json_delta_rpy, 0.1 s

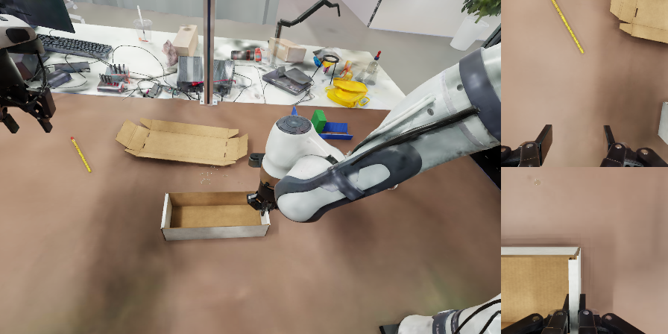R 368 -164 59, 0 -1 -100, 1 -100 1, 10. L 454 391 299, 0 0 -100, 6 -100 0, 59. Camera 3 2 717, 63 -16 -76, -9 -99 13

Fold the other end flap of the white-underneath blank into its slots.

{"right": {"grip": 0.26}}
